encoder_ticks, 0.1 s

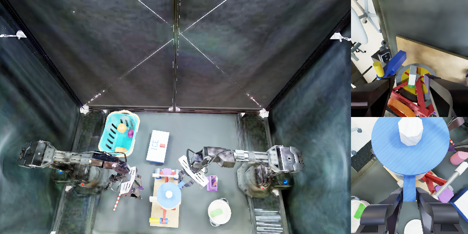R joints -2 -4 -1 24 71 133, -75 -42 282, -37 39 -85, 73 68 0, 17. L joints 1 -22 44 -40 47 -162, -103 156 161, -47 -42 -78, 87 -5 -50, 42. Camera -229 5 1247, 44 -1 -90, 2 -100 2
2028,2007,2036,2319,2856,3556,17,2054,1801,2551,1593,2580,202,42

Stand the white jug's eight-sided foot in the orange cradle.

2024,2005,2042,2322,2857,3553,0,2054,1801,2551,1593,2580,202,43
